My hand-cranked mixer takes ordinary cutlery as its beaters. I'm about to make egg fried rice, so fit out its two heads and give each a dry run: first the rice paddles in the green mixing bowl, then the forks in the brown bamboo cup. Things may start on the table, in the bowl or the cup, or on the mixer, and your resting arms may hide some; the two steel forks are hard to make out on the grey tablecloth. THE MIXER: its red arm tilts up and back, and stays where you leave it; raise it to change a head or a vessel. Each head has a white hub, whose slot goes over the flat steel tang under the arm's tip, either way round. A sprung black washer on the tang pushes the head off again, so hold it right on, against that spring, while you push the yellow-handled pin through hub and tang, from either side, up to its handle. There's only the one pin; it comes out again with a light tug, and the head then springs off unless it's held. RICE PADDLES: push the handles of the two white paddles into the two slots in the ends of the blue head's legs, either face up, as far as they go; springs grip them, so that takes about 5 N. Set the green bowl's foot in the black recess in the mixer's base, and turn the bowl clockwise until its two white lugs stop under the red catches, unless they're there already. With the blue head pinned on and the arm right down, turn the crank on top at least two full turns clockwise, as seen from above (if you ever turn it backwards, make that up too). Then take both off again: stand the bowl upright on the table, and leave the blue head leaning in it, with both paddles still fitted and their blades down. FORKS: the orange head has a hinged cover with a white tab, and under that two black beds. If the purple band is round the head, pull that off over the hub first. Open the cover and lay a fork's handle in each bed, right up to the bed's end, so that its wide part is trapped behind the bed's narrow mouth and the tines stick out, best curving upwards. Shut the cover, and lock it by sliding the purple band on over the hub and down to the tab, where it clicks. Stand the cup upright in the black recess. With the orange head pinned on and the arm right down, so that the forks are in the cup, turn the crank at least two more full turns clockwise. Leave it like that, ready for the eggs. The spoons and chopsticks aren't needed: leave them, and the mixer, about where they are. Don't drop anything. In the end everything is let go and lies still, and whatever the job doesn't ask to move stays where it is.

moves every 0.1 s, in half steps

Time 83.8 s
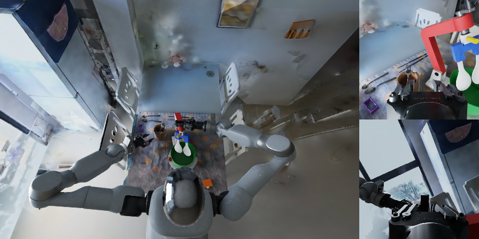C560 R498758386402511516519539590019e623698322 L460792380554558561575499434041e372696274

R507518428516490505490
R509524424520488505490
R509524428518490505490
R509528430518490503490e525530485
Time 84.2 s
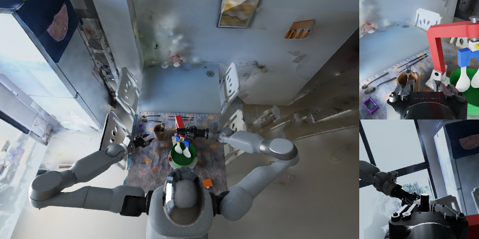C560 R500761373401506511512525596019e628702319 L460792380554558561575499434041e372696274

R509532428520488503490e529538483
R507528438518490505490
R508526450514492503490
R506526456512494501490
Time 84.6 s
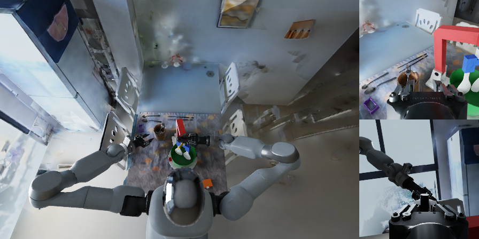C560 R502766363400502505506512599019e632708316 L460792380554558561575499434041e372696274

R504524462510494502490e525544481
R505520468508496502490e529552477
R505514478506498502490
R503510482506498502490
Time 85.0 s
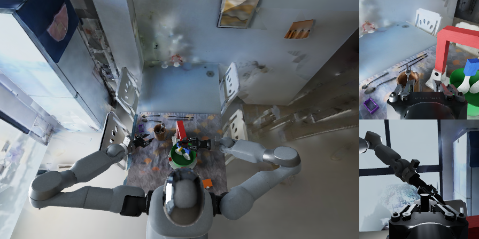C560 R503769357400501503503506600019e635714313 L460792380554558561575499434041e372696274

R501510486e513530487
R501510486504498502490e517538483
R501510486504498502490
R501510486504498500490
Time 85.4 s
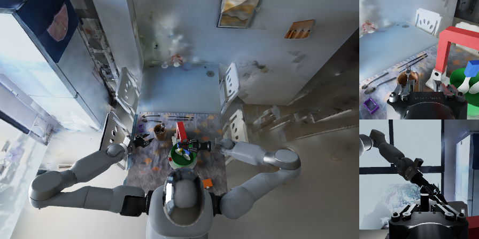C560 R503771355400500501501502600019e638719311 L460792380554558561575499434041e372696274

R499508488
R500506492e510522490
R500504494e508522490
R500502494
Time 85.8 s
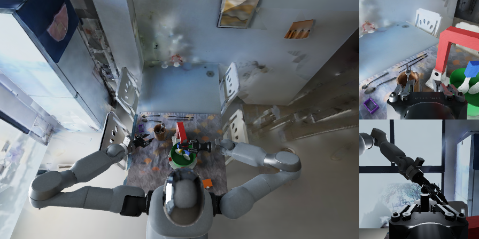C560 R503772354400500501501501600019e639721309 L460792380554558561575499434041e372696274

R500502496
R498502496
R498502496
R498502496
R498502496
R498502496
hold
R488500507
R479500517
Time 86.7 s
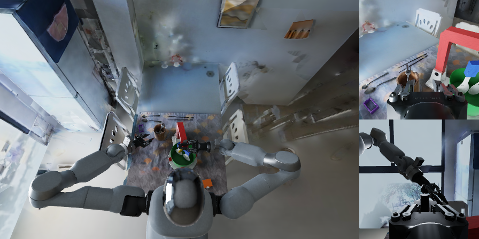C560 R502772355400500502502501600019e638722311 L460792380554558561575499434041e372696274

R474500537
R472500551e478524539
R487500563e481530531
R501500564
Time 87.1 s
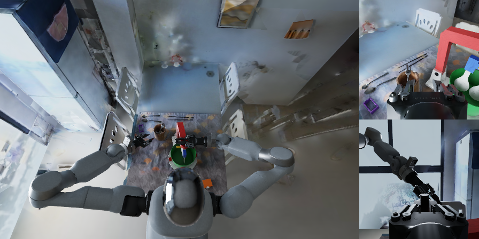C560 R498772364400500500500502600019e635724317 L460792380554558561575499434041e372696274

R521500565
R537500566
R557500558
R566500543e517520477
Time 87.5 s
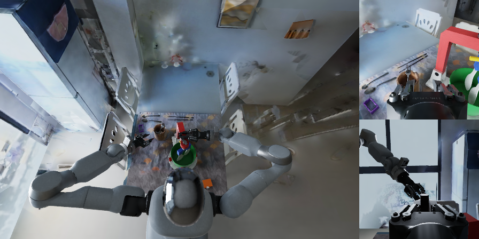C560 R505772375400500501501502600019e634725318 L460792380554558561575499434041e372696274

R571500517e526522463
R570500501
R563500479
R557500467
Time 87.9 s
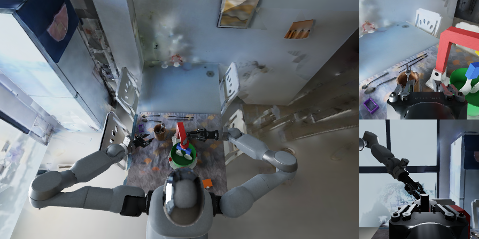C560 R518772374400500501501502600019e639728309 L460792380554558561575499434041e372696274

R546500452
R534500442
R515500435
R501500432e522510443
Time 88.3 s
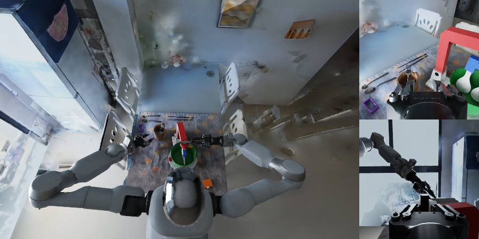C560 R523772363400500501501501600019e644728299 L460792380554558561575499434041e372696274

R481500435e516512457
R469500441
R456500456
R446500466
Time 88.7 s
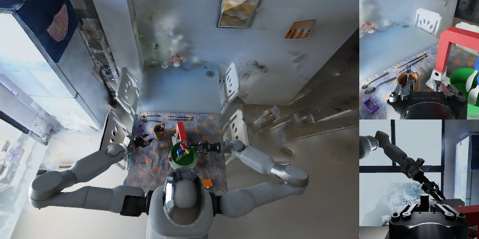C560 R518772353400501501501501600019e646729294 L460792380554558561575499434041e372696274

R437500481
R436500495
R439500515
R443500527
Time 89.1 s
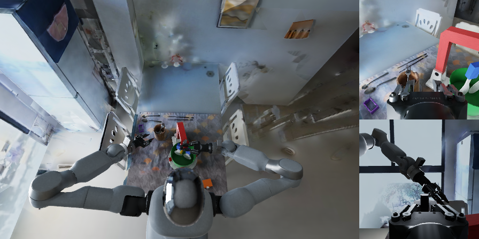C560 R504772353400500502502501600019e642729303 L460792380554558561575499434041e372696274

R454500542
R464500552
R483500559e474514545
R497500562e478516535
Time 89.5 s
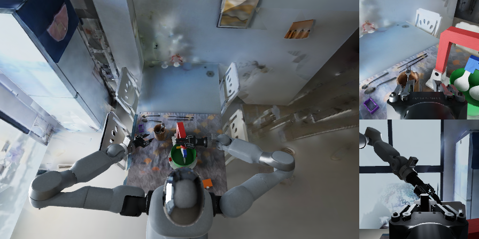C560 R499772363400500501501501600019e637731313 L460792380554558561575499434041e372696274

R515500565
R529500569
R549500560
R562500551
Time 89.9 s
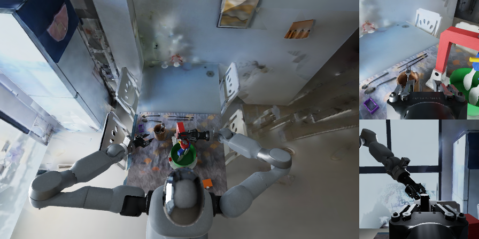C560 R504772374400500500501502600019e636732315 L460792380554558561575499434041e372696274

R569500525
R572502507
R569500487
R561500471
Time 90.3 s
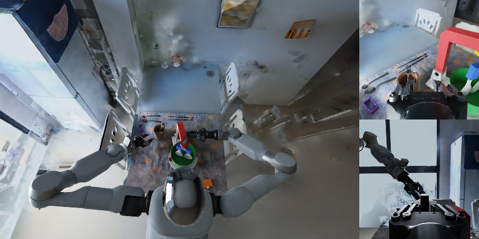C560 R516772375400500501501502600019e639731310 L460792380554558561575499434041e372696274

R548500456
R538500446
R521500435
R507500432
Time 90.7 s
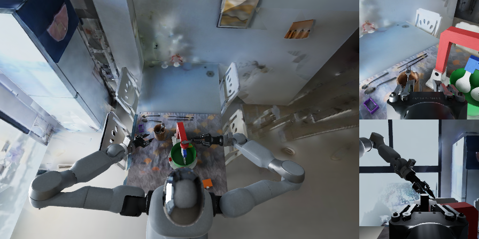C560 R523772363400500501501501600019e645731298 L460792380554558561575499434041e372696274

R487500435
R473500439
R460500452
R450500462
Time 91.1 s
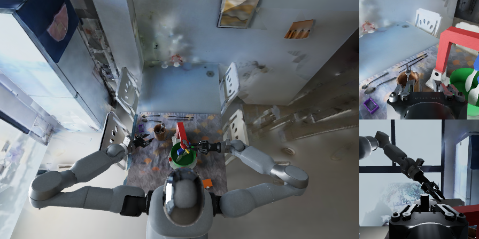C560 R517772353400500501501501600019e646731294 L460792380554558561575499434041e372696274

R441500479
R435500489
R438500509
R441500523
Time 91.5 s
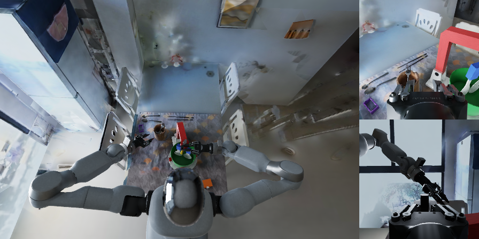C560 R505772353400500502502501600019e643731301 L460792380554558561575499434041e372696274

R452500538
R460500548e470516557
R477500559e472514549
R489500563
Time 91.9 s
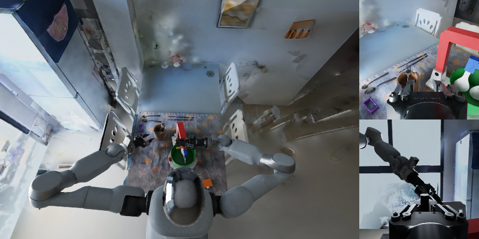C560 R499772362400500501501501600019e638733311 L460792380554558561575499434041e372696274

R509500566
R523502567
R543502562
R558500555
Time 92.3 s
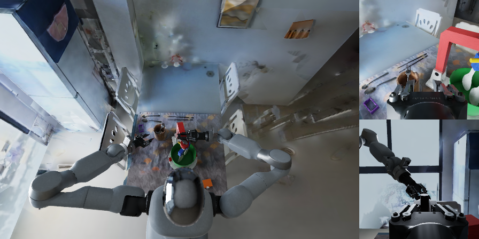C560 R502772372400500500500502600019e635733316 L460792380554558561575499434041e372696274

R570500533
R573502515
R568502491
R563500477
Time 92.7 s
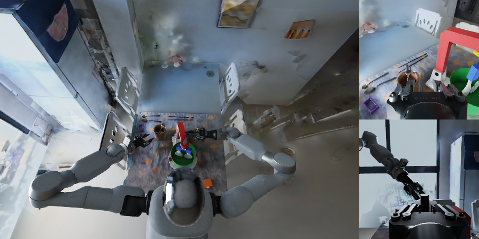C560 R515772376400500501501502600019e639733310 L460792380554558561575499434041e372696274

R554500460
R544500448
R525500439
R513500435
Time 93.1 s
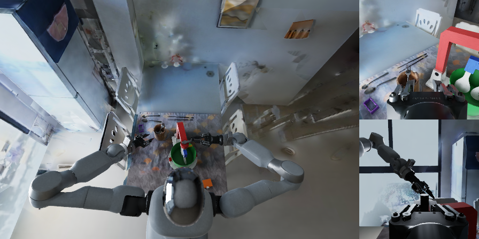C560 R523772366400500501501501600019e644732299 L460792380554558561575499434041e372696274

R504500458
R493500466
R489500472
R484500465
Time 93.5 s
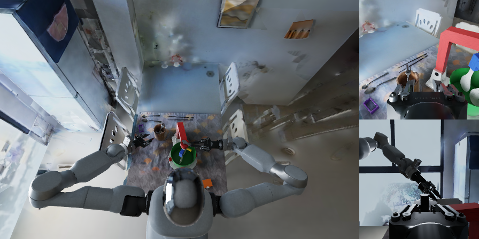C560 R522772358400500501501501600019e646732293 L460792380554558561575499434041e372696274

R489500478
R491500486
R489500488
R487500489
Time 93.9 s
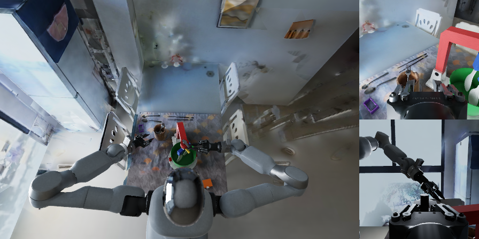C560 R519772354400500501501501600019e647732292 L460792380554558561575499434041e372696274

R490500490
R492500490
R490500492
R488500493
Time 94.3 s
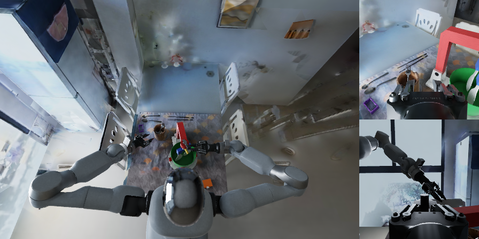C560 R517772352400500501501501600019e647732292 L460792380554558561575499434041e372696274

R490500494
R496500496
hold
hold
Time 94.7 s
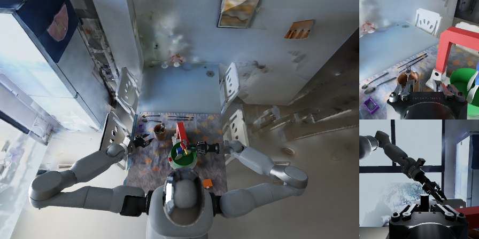C560 R516772352400500501501501600019e646732293 L460792380554558561575499434041e372696274

hold
R493474532488504499490
R487448565474510497490
R486440585476514497490
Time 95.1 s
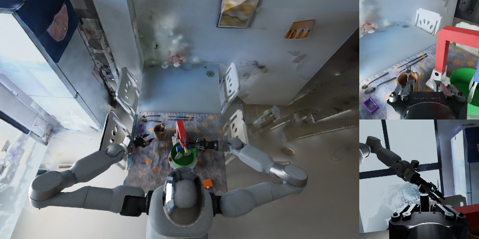C560 R514767358400503504504515599019e646730295 L460792380554558561575499434041e372696274

R490450583480512497490
R493458572484510497490
R493462576484512497490
R492464582482514497490
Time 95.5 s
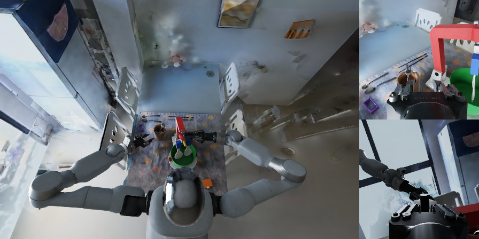C560 R511761370401507509511531595019e643728301 L460792380554558561575499434041e372696274

R493468578482512495490
R493474578482512495490
R494476584482512493490
R496480580484512493490
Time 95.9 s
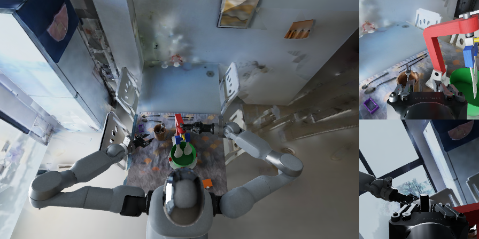C560 R508757381401512513517543589019e640725307 L460792380554558561575499434041e372696274

R494484582484512493490
R494486586480512493490
R496490582482512493490
R496496582484512491490
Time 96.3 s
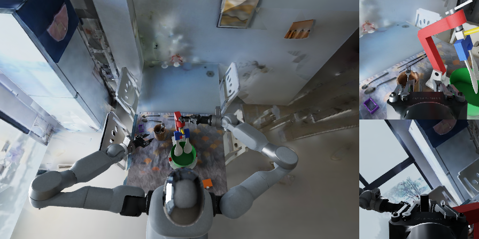C560 R505755396403519516524556579019e634721317 L460792380554558561575499434041e372696274

R494498586481512489490e462468546
R496500582484512491490e460466544
R496506580484512491490
R496510584479512489490
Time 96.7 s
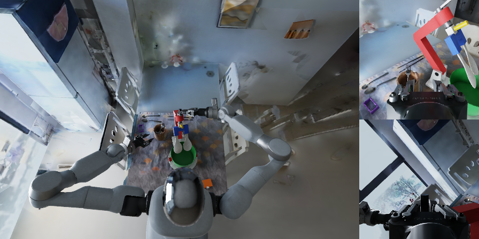C560 R503756409406528518532565569019e626716325 L460792380554558561575499434041e372696274

R498510580481510489490
R497516578481510489490e442464547
R498520582481510487490e430460549
R499522576483508487490
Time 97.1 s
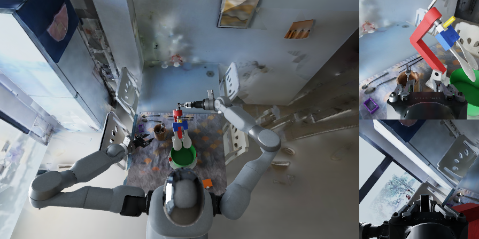C560 R500759422409537518540572557019e615710334 L460792380554558561575499434041e372696274

R503516558488508491490
R504514546492508492490e457474522
R505508528496504496523e470476511
R509504516502502496523
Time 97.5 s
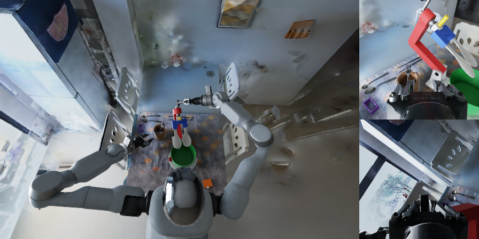C560 R499761428411541517544574552020e608707339 L460792380554558561575499434041e372696274

R508500510502502498521
R504492510502502500507
R504492508
R504492508
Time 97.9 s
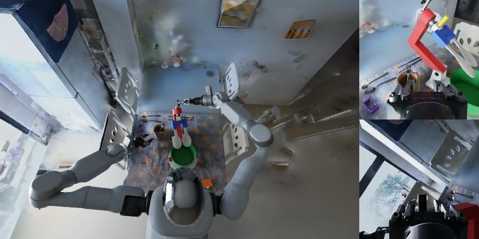C560 R500762429411542517545573552041e607707339 L460792380554558561575499434041e372696274

R504494508
R504494506
R528488491502500498500
R553482476
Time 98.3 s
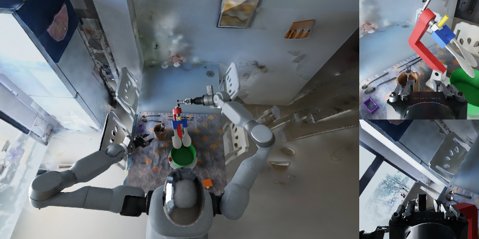C560 R503760428411543518546572552041e609706337 L460792380554558561575499434041e372696274

R567478469504500496500
R539490478e511456473
R512510461504498492500e499446476
R503536442507496484500
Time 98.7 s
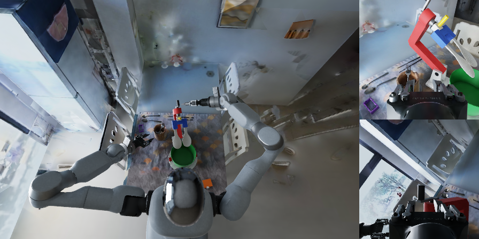C560 R511758424413545520548569554041e613699332 L460792380554558561575499434041e372696274

R505542426509494482500
R504530446505494488500e509466474
R500526444506494490500e501460474
R503536440509496484500
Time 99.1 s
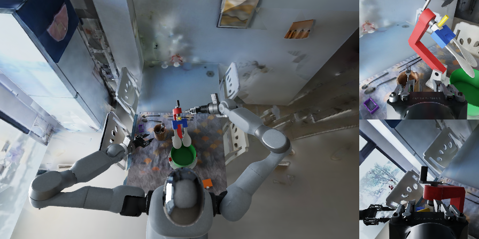C560 R512766412418553521554559560041e616692325 L460792380554558561575499434041e372696274

R503542426509496482500
R502528444505496488500
R500528444505494488500
R501534440507496486500e501468474
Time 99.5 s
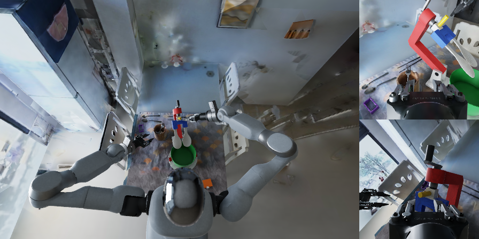C560 R513772402424560523558549565041e619688319 L460792380554558561575499434041e372696274

R499538426507496484500e501466470
R500530444505496488500
R496528444501496488500
R497536440501498484500
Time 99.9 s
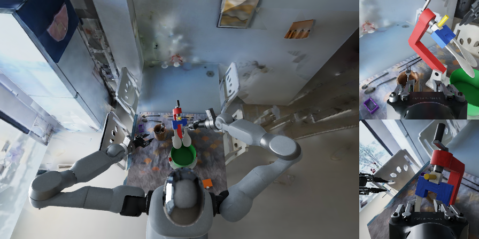C560 R514779391430567525562540567041e619683315 L460792380554558561575499434041e372696274

R489538426501496482500
R489530442499496488500
R486528445497496488500
R485534441497498484500
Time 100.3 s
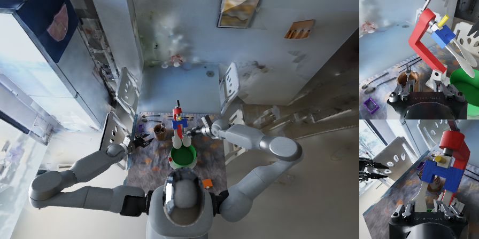C560 R512784382436573525565534568041e618680314 L460792380554558561575499434041e372696274

R479540427495496482500
R484528445495498488500
R484530451497498486500
R482538447497498482500
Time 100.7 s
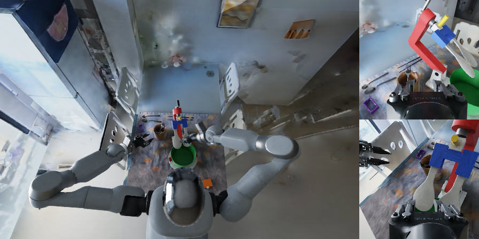C560 R510790372444580523568529567041e613677315 L460792380554558561575499434041e372696274

R475546433495494480500
R482534451495496486500
R482540455497496484496
R484552455499496480500
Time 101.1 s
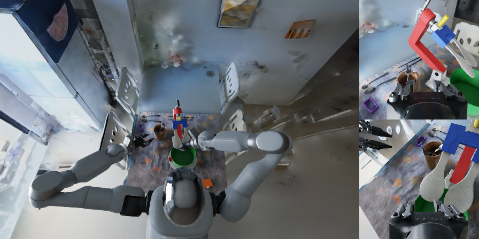C560 R506799362455587521571520568039e602673321 L460792380554558561575499434041e372696274

R479562443499492478500
R484546459499494484500
R484548463501492482500
R487560467503492478500e444532552
